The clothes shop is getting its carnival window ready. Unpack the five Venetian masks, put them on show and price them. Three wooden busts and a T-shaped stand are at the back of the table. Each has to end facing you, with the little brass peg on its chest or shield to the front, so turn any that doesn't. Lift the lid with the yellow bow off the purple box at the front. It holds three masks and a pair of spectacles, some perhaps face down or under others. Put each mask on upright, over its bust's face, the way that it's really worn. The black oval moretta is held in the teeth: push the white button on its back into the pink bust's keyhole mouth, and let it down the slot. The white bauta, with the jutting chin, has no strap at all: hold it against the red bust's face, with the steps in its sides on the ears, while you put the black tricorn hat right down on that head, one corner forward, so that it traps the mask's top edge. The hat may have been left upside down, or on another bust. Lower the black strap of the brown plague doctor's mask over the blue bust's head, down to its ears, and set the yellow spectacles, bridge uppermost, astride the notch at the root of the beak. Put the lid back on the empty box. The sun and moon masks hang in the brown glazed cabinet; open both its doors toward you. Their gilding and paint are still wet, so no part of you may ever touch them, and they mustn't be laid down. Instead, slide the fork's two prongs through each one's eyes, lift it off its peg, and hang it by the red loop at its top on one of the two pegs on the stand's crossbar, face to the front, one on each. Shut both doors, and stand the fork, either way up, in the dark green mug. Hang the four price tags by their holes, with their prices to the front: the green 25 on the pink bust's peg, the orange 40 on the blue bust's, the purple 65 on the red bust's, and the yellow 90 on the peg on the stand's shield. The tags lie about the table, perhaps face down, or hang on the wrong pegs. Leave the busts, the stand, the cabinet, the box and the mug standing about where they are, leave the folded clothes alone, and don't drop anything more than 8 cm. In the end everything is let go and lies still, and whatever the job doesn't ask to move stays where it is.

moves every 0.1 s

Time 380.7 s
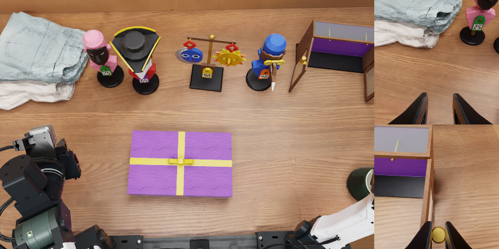C571 R643681349507566575600500490012 L429673301484557581598500520022

R467500500499507501500
R472499506500509501500
R474499510500510501500
R477498517500509501500
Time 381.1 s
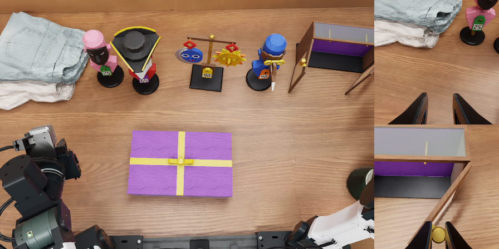C571 R632682352510567574599500487012 L429673301484557581598500520022

R479498521500509501500
R483498526500509500500
R487498528500508500500
R492499527501507500500
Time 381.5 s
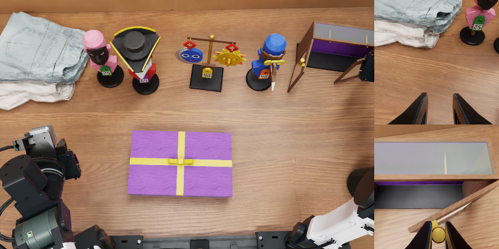C571 R625682359514567572598500481012 L429673301484557581598500520022

R496499526501506501500
R498500523501505501500
R499501522500505501500
R499502518500504501500
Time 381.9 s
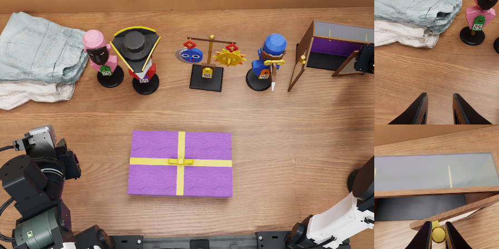C571 R624681364517567572597500477012 L429673301484557581598500520022

R498503516500503501500
R499502514
R499502515500503501500
R499501516501503501500
